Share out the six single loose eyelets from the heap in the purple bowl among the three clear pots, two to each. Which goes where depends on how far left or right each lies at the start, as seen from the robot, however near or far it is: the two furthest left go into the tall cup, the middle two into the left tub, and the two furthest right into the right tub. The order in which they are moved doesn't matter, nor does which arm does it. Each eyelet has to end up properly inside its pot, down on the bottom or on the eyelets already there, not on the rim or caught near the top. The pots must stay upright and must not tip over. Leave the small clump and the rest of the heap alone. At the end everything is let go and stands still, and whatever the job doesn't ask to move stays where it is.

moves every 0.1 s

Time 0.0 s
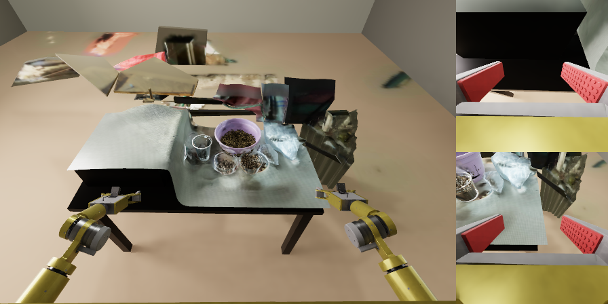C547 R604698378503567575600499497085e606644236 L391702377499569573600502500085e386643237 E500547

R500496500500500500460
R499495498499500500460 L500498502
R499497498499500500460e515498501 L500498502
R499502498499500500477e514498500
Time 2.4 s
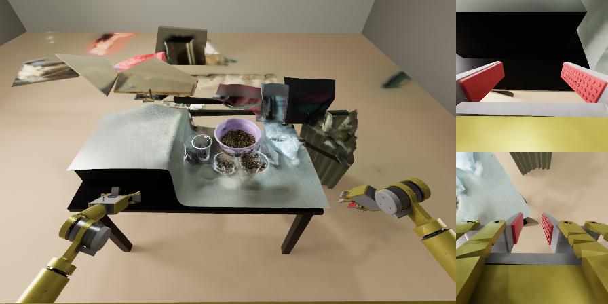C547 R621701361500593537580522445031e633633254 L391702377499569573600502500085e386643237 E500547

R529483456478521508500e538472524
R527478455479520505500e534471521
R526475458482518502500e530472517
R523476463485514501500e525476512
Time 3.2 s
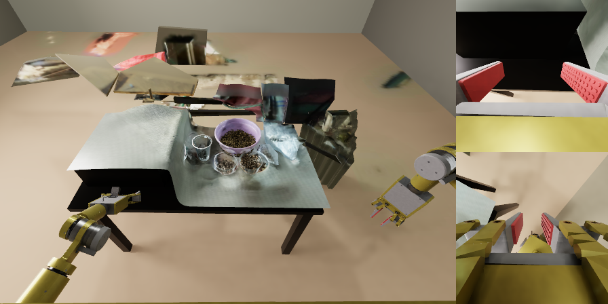C547 R634687338500600502553502415031e650618265 L391702377499569573600502500085e386643237 E500547

R501501497
R501502497
R501502497
R501502497
R501501497
R501501497
R501501498
R501501498
R501501498
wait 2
B503500505
B506500511
B509500516
B511499519
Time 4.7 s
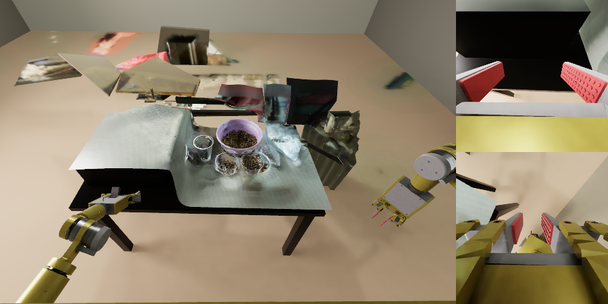C547 R640684340500600501553501415031e656614267 L397699380499569573600502499085e391640239 E500547

B511499521
B511499521
B511499522
B511499521
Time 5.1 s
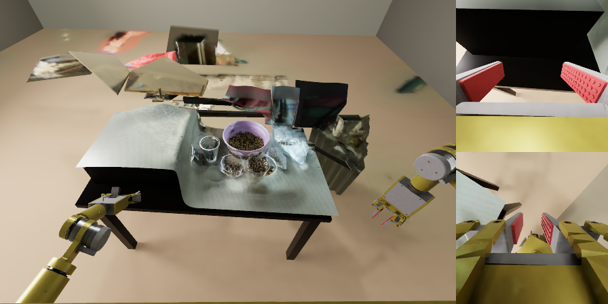C546 R635686345500600501555501416031e652617273 L391701380498569573600502502085e388642239 E500547

B511498521
B511498522
B511498522
B511498522
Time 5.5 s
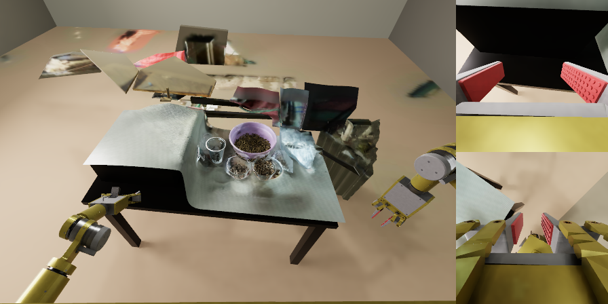C547 R636690341500600501554501416031e653620269 L392705377498569573600502501085e389646236 E500547

B511499522
B511499521
B511499521
B511499521
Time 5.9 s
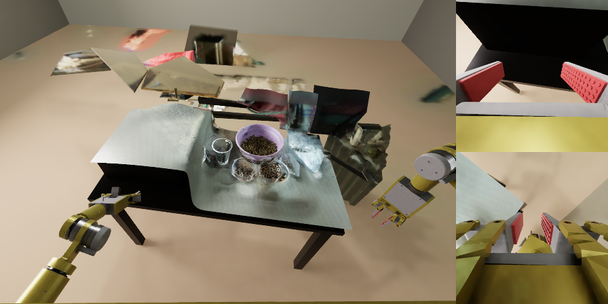C547 R634687339500600501553501415031e651617267 L391702377499569573600502500085e387643237 E500547

B511499521
B511499521
B511499522
B512499522
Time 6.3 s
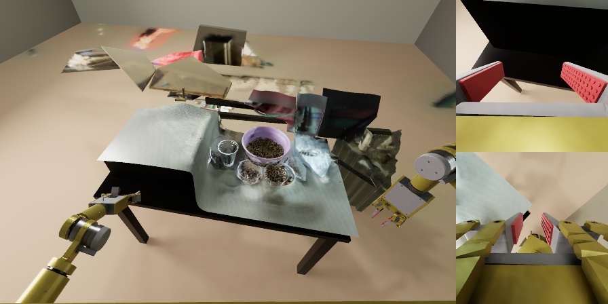C547 R633688340500600501554501416031e650618267 L389703377498569573600502501085e386644236 E500547

B512499522
B512499522
B511500521
B511500521
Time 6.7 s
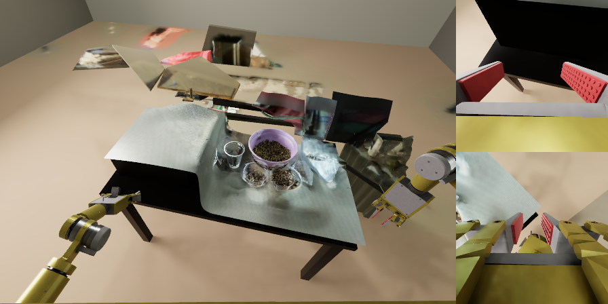C547 R635687339500600501554501416031e652617267 L391702376498569573600502501085e388643236 E500547

B511500521
B511500521
B512500522
B512500522
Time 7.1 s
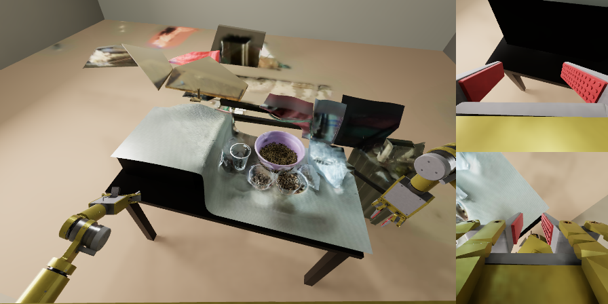C546 R637683341500600501553501415031e653614268 L393699379499569573600502500085e389640239 E500547

B512500522
B512500522
B511500521
B511500521
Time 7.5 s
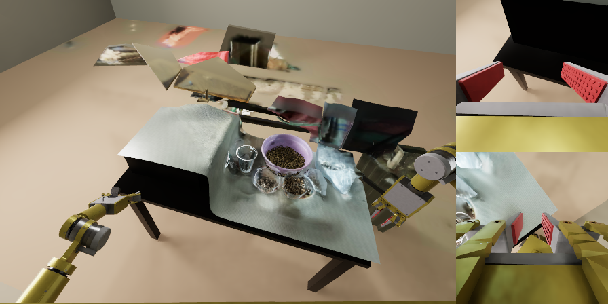C547 R638683338500600501554501416031e655613265 L394698376499569573600502500085e390639235 E500547

B511500521
B511500521
B512500521
B512500522
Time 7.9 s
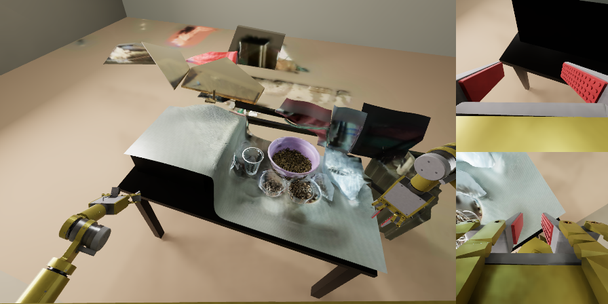C547 R637685340500600501553501415031e653615268 L393700379499569573600502500085e388641239 E500547

B512500522
B512499522
B511499522
B511500521
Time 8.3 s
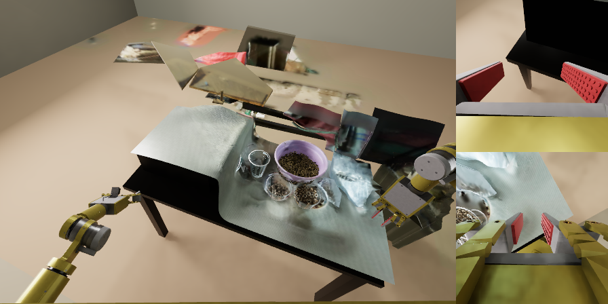C547 R638685343500600501554501416031e654615270 L394700380498569573600502501085e390641240 E500547

B511500521
B512500521
B512500521
B512500522
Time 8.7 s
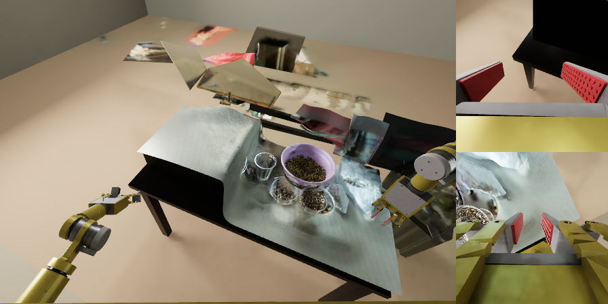C547 R640687340500600501554501416031e657617268 L396702376498569573600502501085e393643235 E500547

B512500522
B511500522
B511500521
B511500521
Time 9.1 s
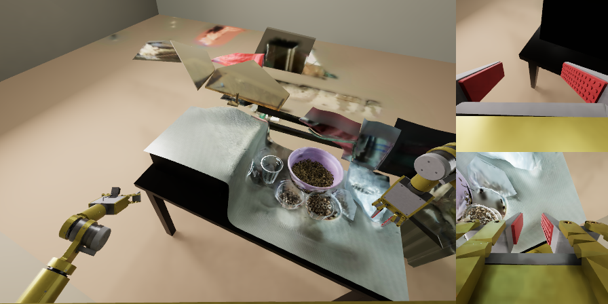C547 R635687339500600501554501416031e652617267 L392702376498569573600502501085e388643236 E500547

B512499521
B512499521
B512499522
B512500522
